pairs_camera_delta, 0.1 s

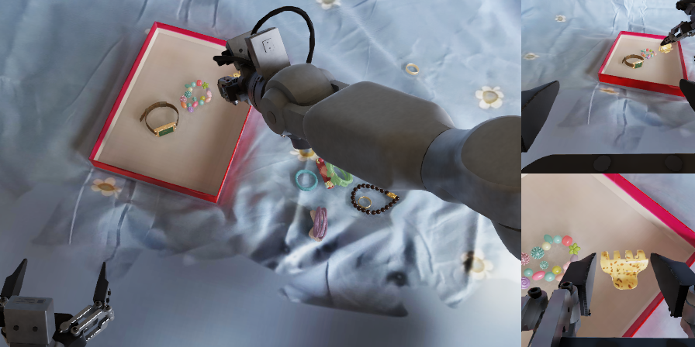R -42 -165 1155, -32 -24 92, 89 -40 20, 47. L -243 110 850, 4 -74 68, 100 5 -1, 98. Camera 997, 0 -46 -89

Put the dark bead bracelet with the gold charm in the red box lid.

R: position x=+3 y=+0 z=-16 rotation rx=-0.2 ry=+0.2 rz=-0.2 grip=+1
